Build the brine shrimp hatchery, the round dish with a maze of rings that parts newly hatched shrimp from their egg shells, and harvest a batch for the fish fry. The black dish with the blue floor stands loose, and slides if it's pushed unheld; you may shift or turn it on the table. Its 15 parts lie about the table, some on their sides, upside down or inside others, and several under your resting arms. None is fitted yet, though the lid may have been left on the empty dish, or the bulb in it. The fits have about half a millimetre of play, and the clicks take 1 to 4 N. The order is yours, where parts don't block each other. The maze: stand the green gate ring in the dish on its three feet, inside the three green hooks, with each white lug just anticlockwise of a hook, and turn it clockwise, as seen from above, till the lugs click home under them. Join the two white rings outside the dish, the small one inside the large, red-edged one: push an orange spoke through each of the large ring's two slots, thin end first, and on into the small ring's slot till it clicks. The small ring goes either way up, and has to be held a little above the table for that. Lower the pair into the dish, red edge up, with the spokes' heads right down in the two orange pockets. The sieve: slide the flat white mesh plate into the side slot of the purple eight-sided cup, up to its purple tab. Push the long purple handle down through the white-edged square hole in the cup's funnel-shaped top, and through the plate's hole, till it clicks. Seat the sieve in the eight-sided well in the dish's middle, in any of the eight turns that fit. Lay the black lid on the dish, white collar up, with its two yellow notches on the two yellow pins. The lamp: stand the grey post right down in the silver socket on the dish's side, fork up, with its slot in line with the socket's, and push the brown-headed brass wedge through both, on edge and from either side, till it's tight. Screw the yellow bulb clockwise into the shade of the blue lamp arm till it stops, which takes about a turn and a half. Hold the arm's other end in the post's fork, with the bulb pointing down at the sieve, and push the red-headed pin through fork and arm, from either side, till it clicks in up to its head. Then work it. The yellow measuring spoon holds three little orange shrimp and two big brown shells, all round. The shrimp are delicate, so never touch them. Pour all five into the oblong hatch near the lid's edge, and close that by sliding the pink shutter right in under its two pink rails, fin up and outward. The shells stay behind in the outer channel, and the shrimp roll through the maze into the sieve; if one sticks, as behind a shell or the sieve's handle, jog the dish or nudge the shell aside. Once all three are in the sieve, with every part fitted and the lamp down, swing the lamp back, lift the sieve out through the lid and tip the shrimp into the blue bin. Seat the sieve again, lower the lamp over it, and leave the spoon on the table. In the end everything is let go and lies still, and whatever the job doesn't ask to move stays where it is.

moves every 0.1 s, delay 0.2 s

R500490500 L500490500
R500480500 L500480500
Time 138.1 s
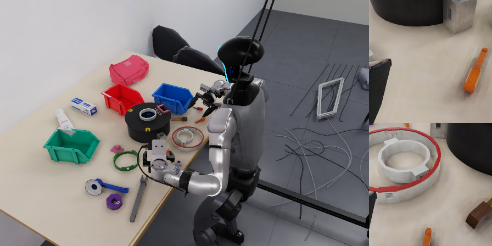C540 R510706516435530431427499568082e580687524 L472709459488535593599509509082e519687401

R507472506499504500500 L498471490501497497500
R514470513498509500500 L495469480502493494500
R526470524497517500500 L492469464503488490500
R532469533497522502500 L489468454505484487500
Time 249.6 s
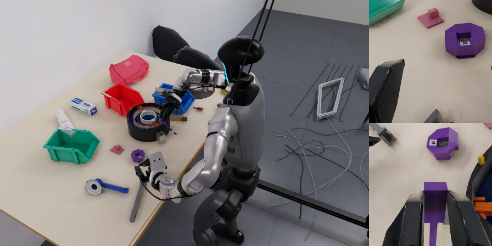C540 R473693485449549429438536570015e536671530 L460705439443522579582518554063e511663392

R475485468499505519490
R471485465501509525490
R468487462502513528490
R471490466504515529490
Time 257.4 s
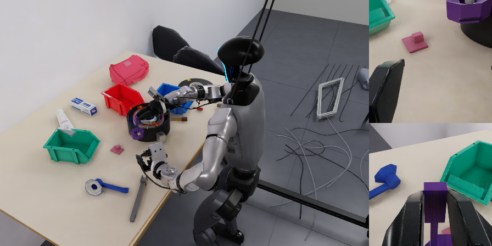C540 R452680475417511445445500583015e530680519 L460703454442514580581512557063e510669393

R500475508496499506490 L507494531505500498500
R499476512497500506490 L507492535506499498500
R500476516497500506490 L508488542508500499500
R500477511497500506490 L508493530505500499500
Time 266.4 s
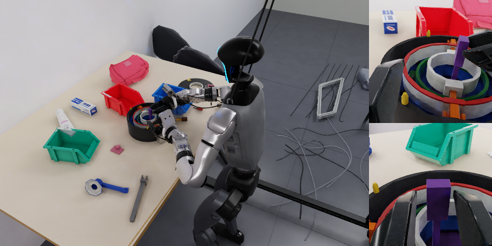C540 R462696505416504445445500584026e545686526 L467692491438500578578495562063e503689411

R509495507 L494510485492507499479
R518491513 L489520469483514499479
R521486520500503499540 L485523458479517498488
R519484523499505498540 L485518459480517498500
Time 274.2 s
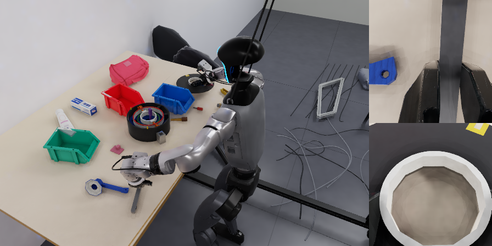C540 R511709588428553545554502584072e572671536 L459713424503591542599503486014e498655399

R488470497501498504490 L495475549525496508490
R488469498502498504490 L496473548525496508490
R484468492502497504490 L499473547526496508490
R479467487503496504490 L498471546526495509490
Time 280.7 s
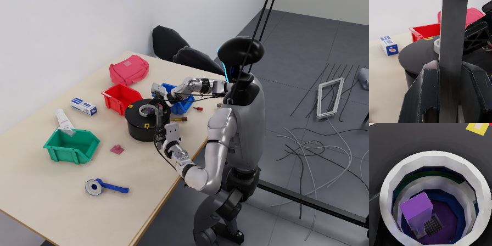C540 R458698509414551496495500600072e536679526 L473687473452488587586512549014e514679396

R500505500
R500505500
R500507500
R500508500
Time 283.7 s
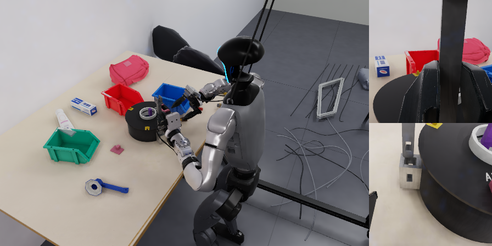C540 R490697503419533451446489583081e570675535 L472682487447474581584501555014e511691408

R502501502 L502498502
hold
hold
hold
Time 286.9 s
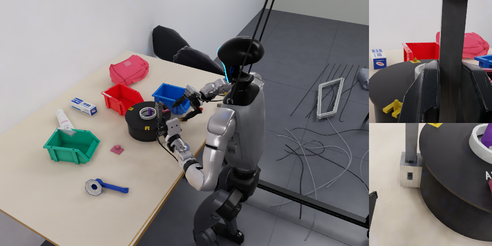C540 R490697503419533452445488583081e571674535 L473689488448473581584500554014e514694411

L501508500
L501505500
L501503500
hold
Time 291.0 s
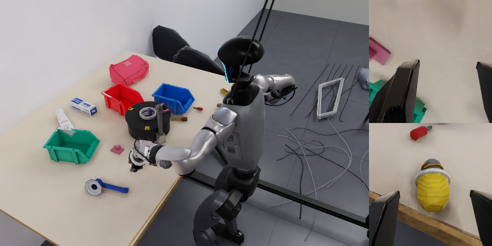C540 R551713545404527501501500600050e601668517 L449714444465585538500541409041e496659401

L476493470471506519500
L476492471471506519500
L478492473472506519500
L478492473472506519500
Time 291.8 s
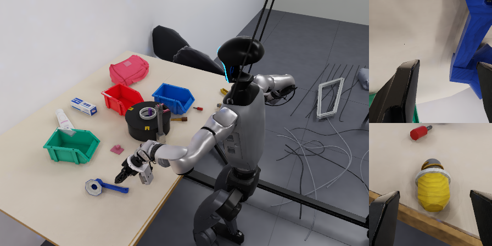C540 R551713545404527501501500600050e601668517 L437714428435576493477472407041e494660402

L493493495498499504500
L494493496500498503500
L494493496500498503500
L494493496500498503500
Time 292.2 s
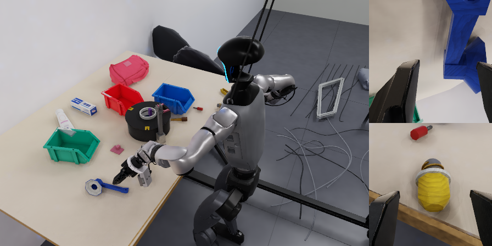C540 R551713545404527501501500600050e601668517 L436714426431571488476463410041e494661402

L495493497
L496495498
L497496499
L498498499
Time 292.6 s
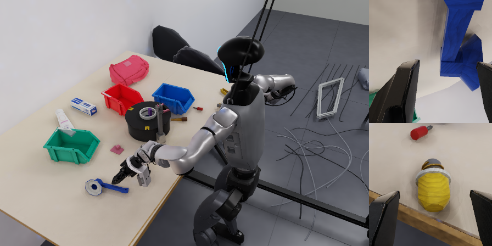C540 R551713545404527501501500600050e601668517 L435713425430570488478462410041e494661402

hold
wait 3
R495505500 L496505498500500500495
R491509500 L494509496500500500495
R492509500 L494510496
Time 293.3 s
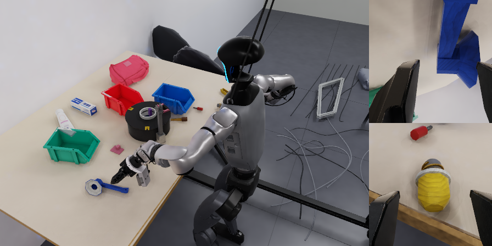C540 R551713545404527501501500600050e601668517 L435712425429570487479462410041e494661402

R495510499 L496512497
R495509500 L496511498
R495508500 L497510498
R496508500 L498510499
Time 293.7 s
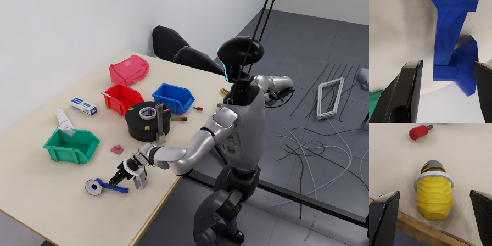C540 R547715545403526501501499600050e600671518 L432715424429569487479462410036e493663403

R496507499 L498510499
R496506500 L498509500
R497505500 L498507499
R498505500 L499507500
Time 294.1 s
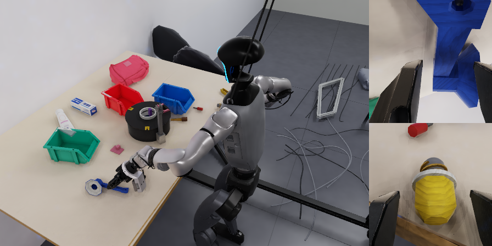C540 R545718545404526501501499600050e599673518 L430717423429569487479462410036e493665404

R499503499499500500460 L501506501500500499463
R500502499499500500460 L502504502500500498463
R500501500499500500465 L502503502501500499478
R500501500500500500474 L502503501500500499487
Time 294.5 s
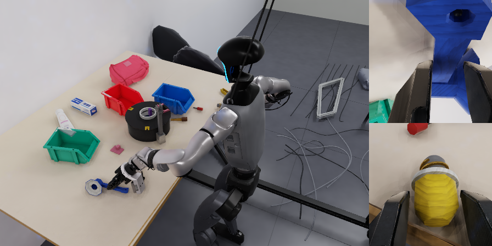C540 R544719545404526501501500600031e598674518 L430718422429569487480462410018e493665405

R500501500500500500474 L502504501501500499487
R501501500500500500474 L502503501500500499487
L501502501
L501502501
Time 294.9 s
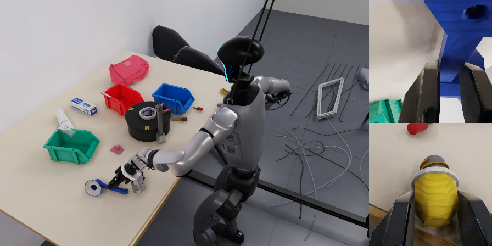C540 R544719545403526501501500600027e598674518 L430718422429569487480462410014e493666405

L501502501
L501502501
L501502501
L501502501
L501502501
hold
R500489500 L501490500
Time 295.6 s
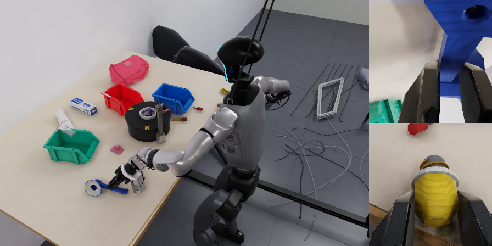C540 R544719545403526501500499600027e598674518 L430718422429569486480461410014e492666405

R500478500 L502479500
R486470500506499502490 L506474506507498496490
R467465502515496508490 L505470510513495496490
R453467500525492510490 L511475518520492492490
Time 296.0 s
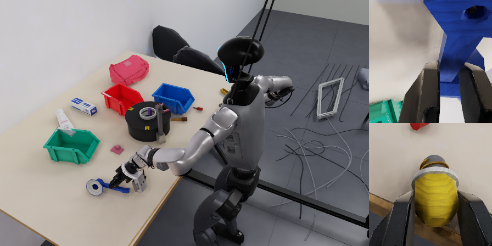C540 R546717545405530501501500600027e599670519 L431716423431571487478462410014e493663404

R447469497530490510490 L515478522525491490490
R446469495534490511490 L517479526528489488490
R450471493534491510490 L517478527529488488490
R455472491534492510490 L516477530530488488490
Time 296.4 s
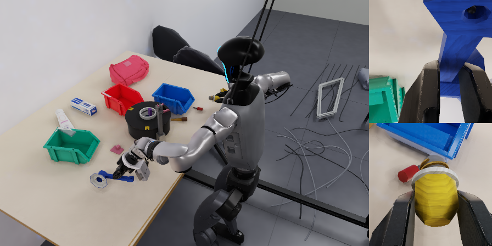C540 R534708546403523502497478597027e598667522 L435710427439579496482482403014e494658403

R457472490533493510490 L515477529529488488490
R460471488534493511490 L514477530529487488490
R462471488534493512490 L513477530529487487490
R465471487534493513490 L512476530528486487490
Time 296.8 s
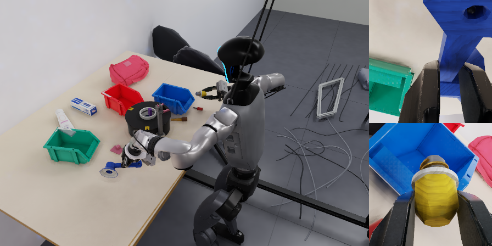C540 R518701545401514501493441581027e593670525 L442705436452586516496517401014e495654401

R467471486534493513490 L512476530528486487490
R469472484534494513490 L511476530528486487490
R471473483534494513490 L511475531528486487490
R472473483534493513490 L509474533528486486490
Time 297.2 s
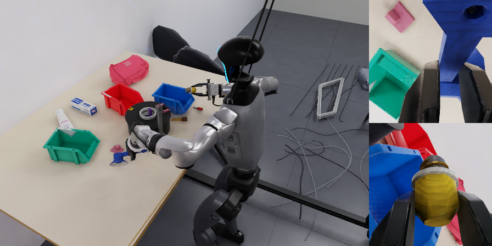C540 R504692542400501497498412547027e588676527 L448699448464584540520549415014e496651401

R474473483534493513490 L509475533527486485490e501506498
R475474482533493514490 L509475533528486485490
R477476483533494513490 L509475531527487485490
R478476483533493514490 L507473530527487486490
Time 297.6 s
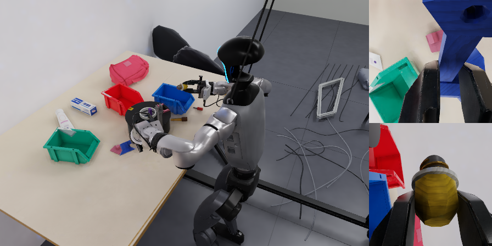C540 R494685537401490489509401510027e581679529 L452692459470574560544567440014e497652400

R479476483533493514490 L507473531527487485490
R480477482533493514490 L506473529526486484490
R481477481533493514490 L506474528525486484490
R482477481533492514490 L506475526525486484490
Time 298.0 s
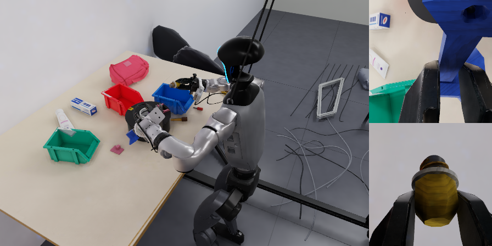C540 R486678533404483477523407473027e573681531 L455685469471557577565571471014e496656400

R482478481533492514490 L506476525524487483490
R482480481533492514490 L506477524524487483490
R482481481532493515490 L505477523523486483490e492525513
R482483480532493515490 L504479522522486482490e491527517
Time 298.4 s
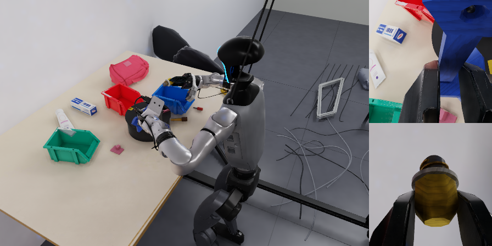C540 R480672528409481463539427443027e565680534 L457678479467539586581559504014e494662402

R483484480532493515490 L503479521522486482490
R486486483528494513490 L502481519521486481490
R489488486522495511490 L503482519520486480490
R494490491513496507490 L503484520519486479490
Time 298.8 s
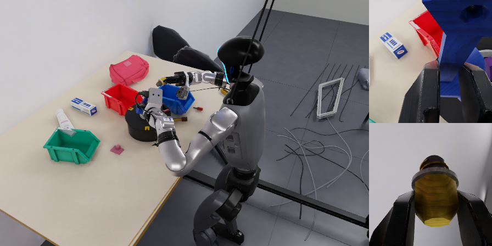C540 R473669522415484449552459426027e556678535 L458671488459521589588534533014e491672409

R497489494507497505490 L504487520518487479490
R499489496503498504490e498488505 L505488520517487478490
R500487496502498504490e498486506 L505489520517486477490
R500486496500498504490 L505491517513489481490
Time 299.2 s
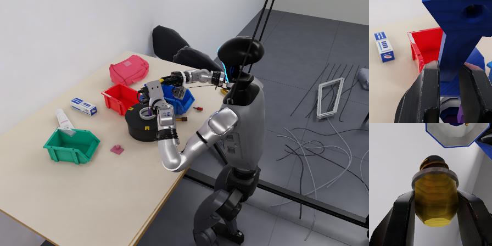C540 R471669520417488445556472422027e553676535 L459665496447512584585500553014e488680421

R499487496500498503490 L503493513510491485490
R500489498 L502495506505495492490
R500492498 L503496503502499497490
R501495499 L502496501
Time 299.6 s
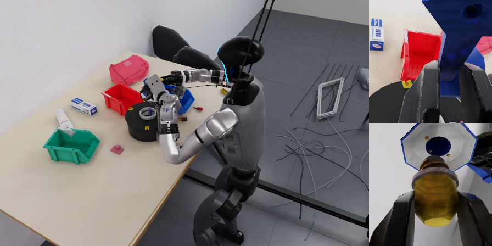C540 R471668519418487444557474422027e553674536 L460663502438513577573473563014e488685433

R500498499 L503496502
R500500500 L503496501
L503496501
L503496501
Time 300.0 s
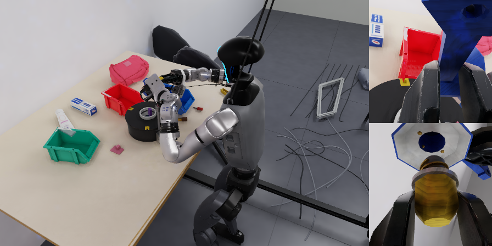C540 R471666519419486443558475423027e552673536 L460663502437514577571471564014e488685434

L502497501
L501498501
hold
hold
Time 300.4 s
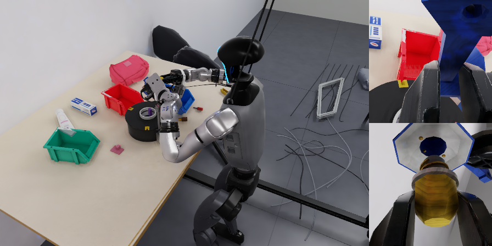C540 R471666519419486443559475423027e552673536 L461662502438513577572471563013e488684434

hold
R497500497
R494501493501500499490
R492502491
R491504490
R492505491
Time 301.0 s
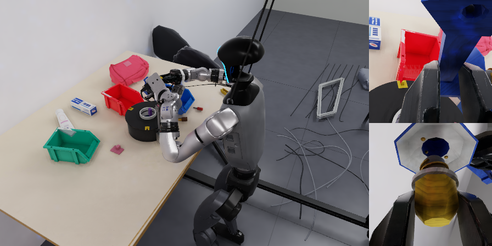C540 R470666518419486444558475422027e552673536 L461662502438512578573471563013e488684434

R493505493e493496500
R494505495e495494501
R495504495
R496504497493503494490
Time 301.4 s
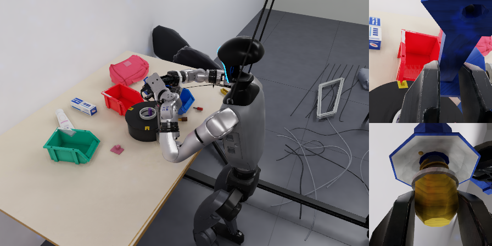C540 R467667515419487443558476423027e549673536 L461662502438512577572471563013e488684434

R497503498488505489490
R498502498479507481490 L502500501
R499502499474509477490 L503500502
R499502498470511473490 L503500501
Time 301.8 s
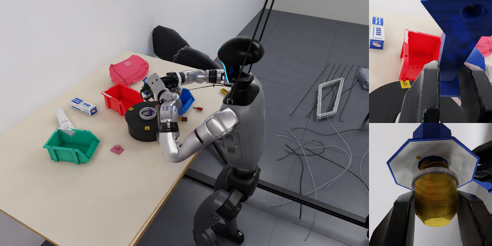C540 R466667515416488447553464423027e550672536 L460662502437513576571472564013e488684434

R499503498468512471490 L503500501
R499503498467512470490 L503499502
R500503499466512470490 L503499502
R500503499466512470490 L503499502
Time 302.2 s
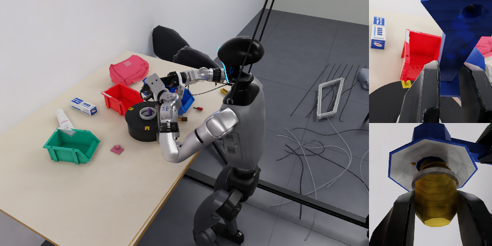C540 R466668515408500461526427437027e552672537 L460662501436513576571472564013e488684434

R500503499466513470490 L503499502
R500503499466513470490 L503499502
R500503499466513470490 L503499502
R500504499466513470490 L503499502
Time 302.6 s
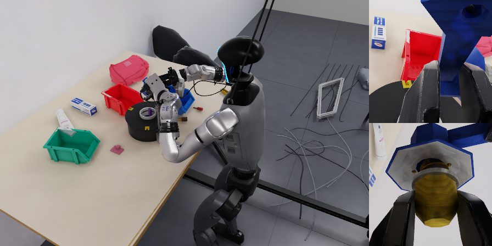C540 R466668515406521472488405470027e551672536 L460662501436513576571472564013e488684434

R500504499466513471490 L502499502
R500504499466513471490 L502499502
R500503499466513471490 L502499501
R500504499466513471490 L502500501
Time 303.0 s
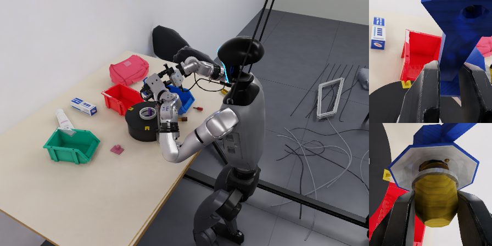C540 R466669515413543475453413512027e545670535 L460662501437513576571472564013e488684434

R500504498467512472490
R500504498469511474490
R500503497471511475490
R499503497477509480490
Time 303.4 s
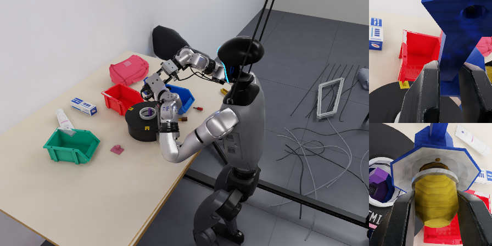C540 R466669515427559467433445551027e537665533 L460662502437512577572472563014e488684434

R499503497482507484490
R499503497490503491490
R498502497496501496490
R498502497
